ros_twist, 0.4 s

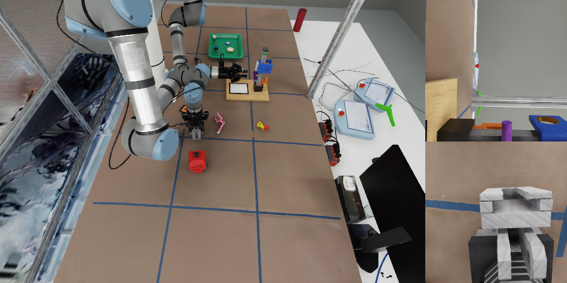R 278 -332 66, -3 26 -96, -99 -13 0, 55. L 556 42 116, 100 3 0, 0 1 100, 32. Camera 410 -1103 1005, -3 57 -82, 100 6 1

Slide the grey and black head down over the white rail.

right_twist: {linear: {x: 0.001, y: -0.001, z: 0.040}, angular: {x: 0.01, y: 0.00, z: 0.00}}
right_gripper: {position: 0.015}
left_twist: {linear: {x: -0.003, y: -0.002, z: 0.014}, angular: {x: -0.16, y: 0.01, z: -0.02}}
left_gripper: {position: 0.032}
